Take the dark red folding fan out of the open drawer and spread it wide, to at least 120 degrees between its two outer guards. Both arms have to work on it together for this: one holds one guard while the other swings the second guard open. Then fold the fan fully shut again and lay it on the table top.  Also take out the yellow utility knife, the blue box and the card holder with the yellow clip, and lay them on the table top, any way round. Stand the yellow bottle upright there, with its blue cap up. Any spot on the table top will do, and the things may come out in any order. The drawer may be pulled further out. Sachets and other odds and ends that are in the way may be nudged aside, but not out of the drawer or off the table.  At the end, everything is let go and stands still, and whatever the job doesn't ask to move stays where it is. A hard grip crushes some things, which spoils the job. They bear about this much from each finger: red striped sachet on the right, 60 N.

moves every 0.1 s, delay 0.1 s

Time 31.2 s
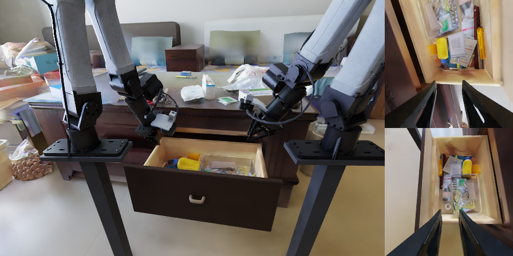C527 R543578387444582511520500598033 L468592407528592527463537414048

L533510513509507485500
L530520511506507487500
L529511510506507487500
L534506520508506485500
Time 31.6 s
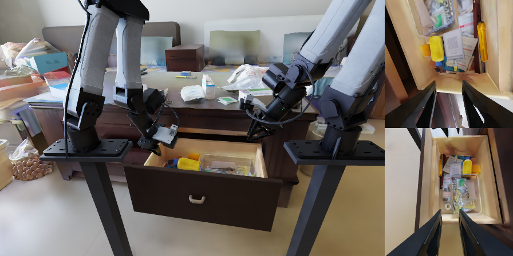C527 R543578387444582511520500598033 L467604406528592527462536415048

L535508525509506484500
L532517523507506486500
L527511517505506488500
L527505517505506488500
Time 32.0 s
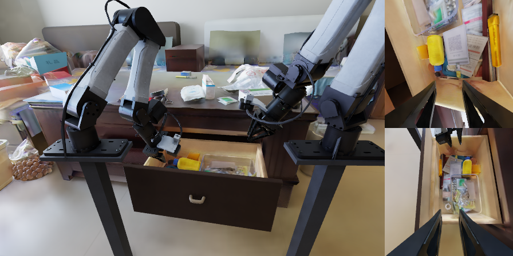C527 R543578387444582511520500598033 L470614411531590530463540416048

L527500518505506488500
L525502515504506489500
L522502510502506490500
L521499507502506490500
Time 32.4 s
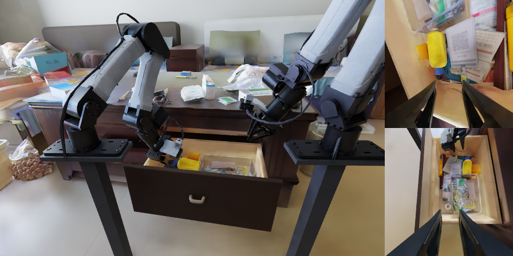C527 R543578387444582511520500598033 L472619416533589532464544418048

L521497506501506490500
L521495506501505490500
L521494506501505491500
L521494506501505491500
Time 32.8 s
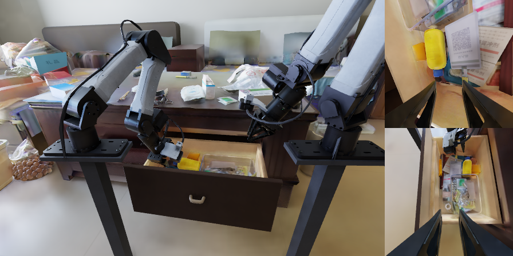C527 R543578387444582511520500598033 L472622417534588533464544418048

L520495505501506491500
L519493503501506491500
L519491502501506491500
L520488501501505491500
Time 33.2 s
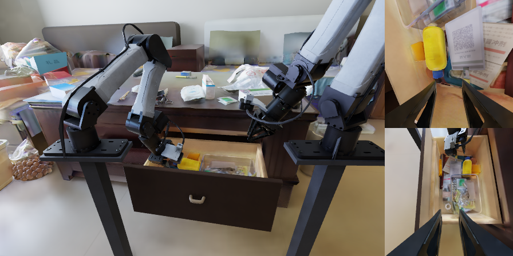C527 R543578387444582511520500598033 L472624418534588533464544418048

L521487502501505491500
L520487501501505491500
L520487501501505491500
L519488501501505492500
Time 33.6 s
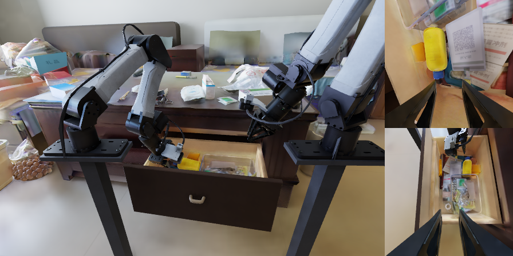C527 R543578387444582511520500598033 L473624418536587533464546419048

L516489502501504494500
L512491503501502495500
L509491504501502497500
L507492504
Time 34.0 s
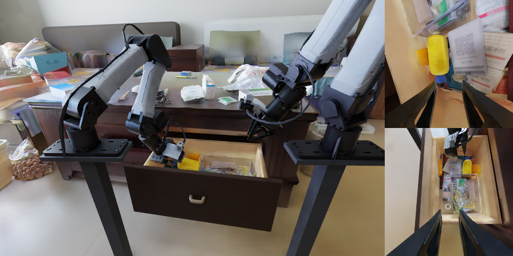C527 R543578387444582511520500598033 L476623418541586531464547419048

L505495503
hold
L498502498
L497503498
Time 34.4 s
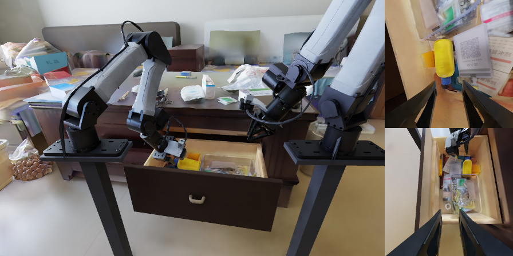C527 R543578387444582511520500598033 L478621419543584533464549421048

L496503498
L497503498
L496503497
L497503498
L497503498
L497502498
L497502498
L498501499
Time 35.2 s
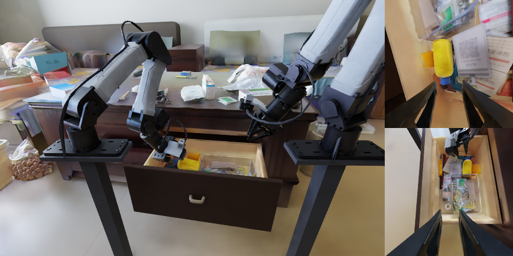C527 R543578387444582511520500598033 L477621419543585532464548420048

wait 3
L498507509502497500500
L497514516504495500500
L496522522506493500495
L493527523506491500495
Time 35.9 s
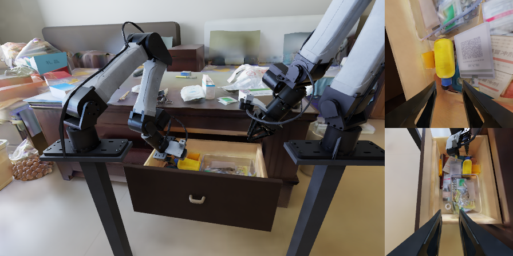C527 R543578387444582511520500598033 L478624422542584534465550421045

L492525523505492500500
L493520523504494499500
L495515521504495499500
L494514515503497499500
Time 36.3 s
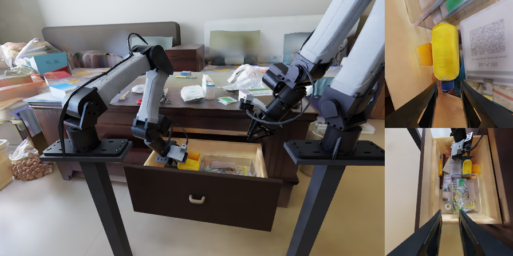C527 R543578387444582511520500598033 L478630429541583539469553421043

L494515507
L493515504
L494513502
L495512501
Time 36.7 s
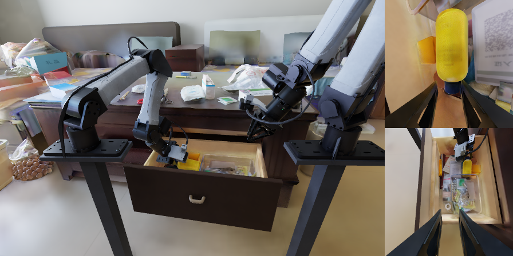C527 R543578387444582511520500598033 L477632432541582541471554421043

L495513501
L495514502
L495514501
L495511499
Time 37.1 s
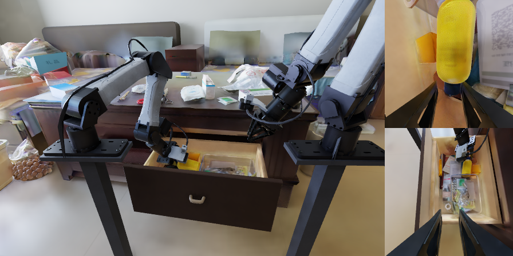C527 R543578387444582511520500598033 L477634434540582541471554421043

L495509497
L495508497
L496508496
L496508497
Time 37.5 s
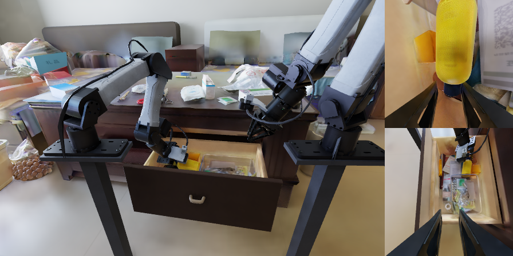C527 R543578387444582511520500598033 L477635434540582541471554421043

L496507496
L498504496
L499502497
L499502497
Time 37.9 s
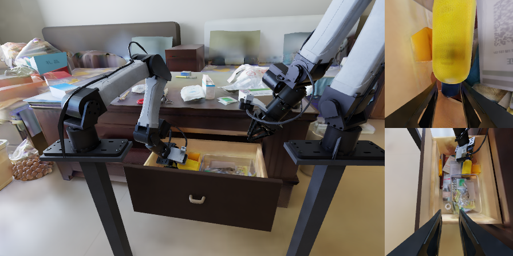C527 R543578387444582511520500598033 L476636434541582541471554421043

L499502497
L499502497
L499502497
L499502497
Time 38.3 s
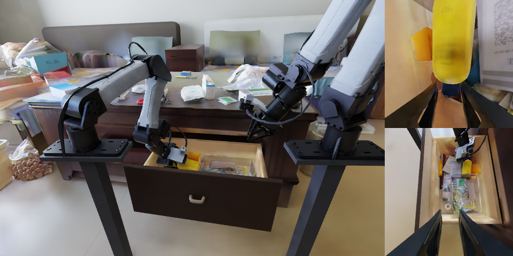C527 R543578387444582511520500598033 L476636434541581541471555421043

L499502497
L499502497
L499502497
L499502497
L499502498499500501460
L499502498499500501460
L500500500499500500472
L500499501500500500472
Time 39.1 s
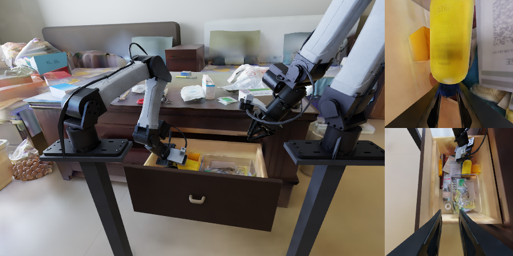C527 R543578387444582511520500598033 L476637433541582541471554421029

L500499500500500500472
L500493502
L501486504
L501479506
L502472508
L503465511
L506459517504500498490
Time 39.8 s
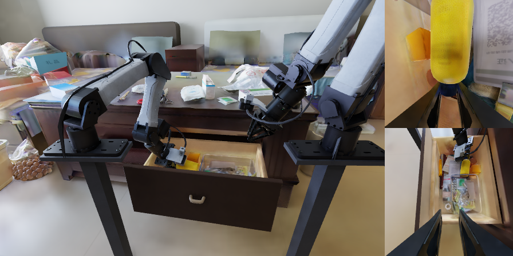C527 R543578387444582511520500598033 L474635430538585536469549418029

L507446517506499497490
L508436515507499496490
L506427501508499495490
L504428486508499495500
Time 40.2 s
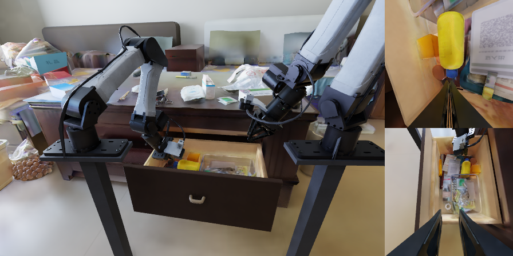C527 R543578387444582511520500598033 L474621429538585536468549419000

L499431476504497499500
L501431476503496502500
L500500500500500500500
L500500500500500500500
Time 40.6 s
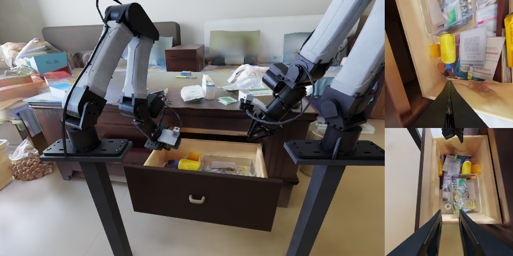C527 R543578387444582511520500598033 L474603419539585536466549420000

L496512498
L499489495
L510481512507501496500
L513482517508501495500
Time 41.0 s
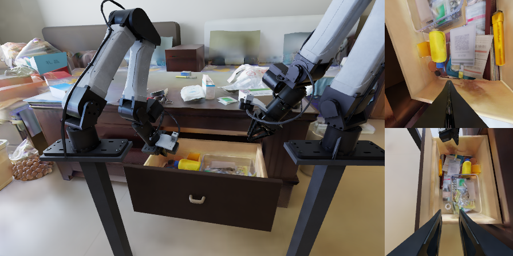C527 R543578387444582511520500598033 L469612414533590528465539415000

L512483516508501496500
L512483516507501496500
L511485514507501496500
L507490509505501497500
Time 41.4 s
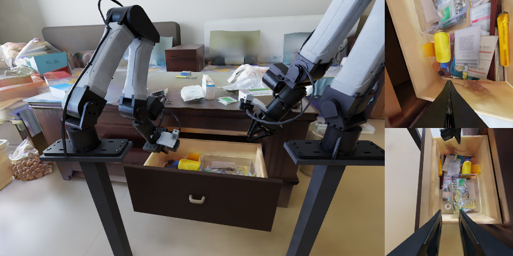C527 R543578387444582511520500598033 L471608416536588532466544417000

L504496504
L502498503
L502498502
hold
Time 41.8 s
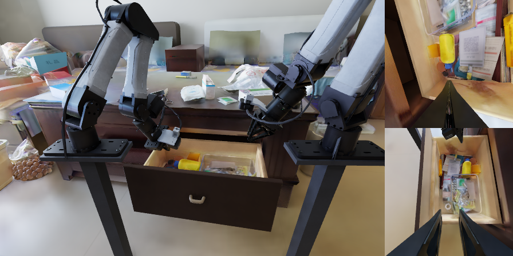C527 R543578387444582511520500598033 L471608417537587533466546418000

hold
hold
hold
hold
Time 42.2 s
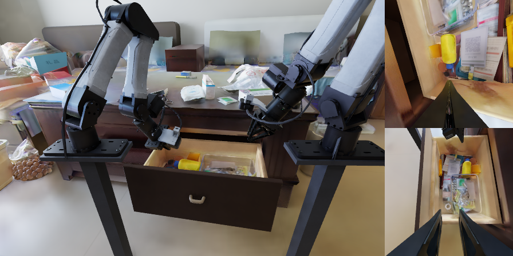C527 R543578387444582511520500598033 L472607418537586534466547418000

hold
L502515504501499499518
L505529509503499497518
L504529507502499497513
L504533510503499496518
L508531516505499494518
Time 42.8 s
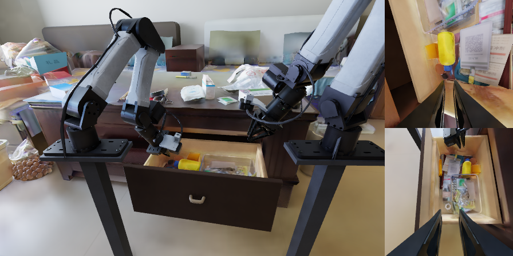C527 R543578387444582511520500598033 L472615419538585535467548419026

L507526515505499494510
L505530514504498495505
L504531516504498495500
L502528512502498496500
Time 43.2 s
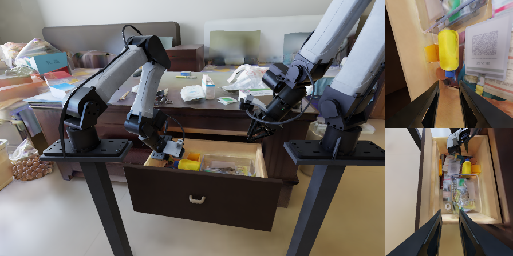C527 R543578387444582511520500598033 L476624424543581540469555422039

L500528513501498498500
L498525512
L497527510
L494528507497498500500
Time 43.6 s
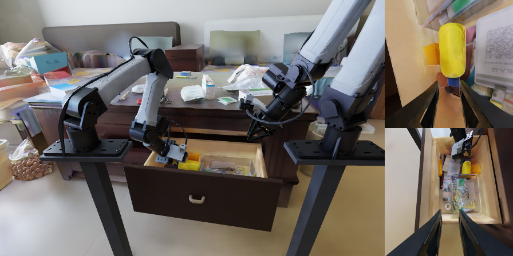C527 R543578387444582511520500598033 L479630430545578544471559425039

L492527502496498501500
L490525497495499502500
L490525495494499502500
L492526496494499502500
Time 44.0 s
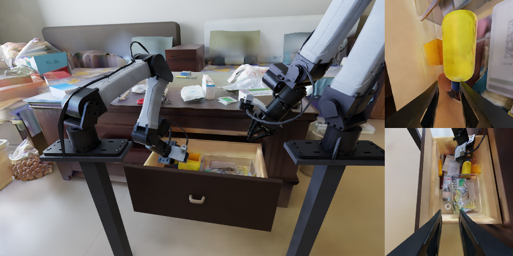C527 R543578387444582511520500598033 L479632433546577545472560425039

L492527496494499502500
L493528494493499502500
L491529491492499503500
L491530491492499503500
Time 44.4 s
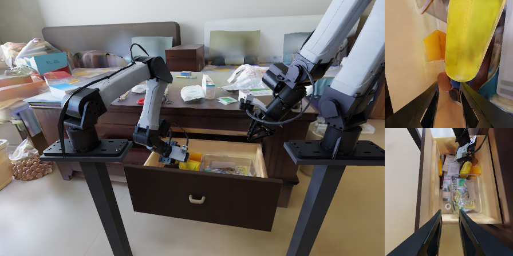C527 R543578387444582511520500598033 L480633436546576546473562426039

L491530492492499504500
L491528492492499504500
L490527491493499504500
L489527489492499505500
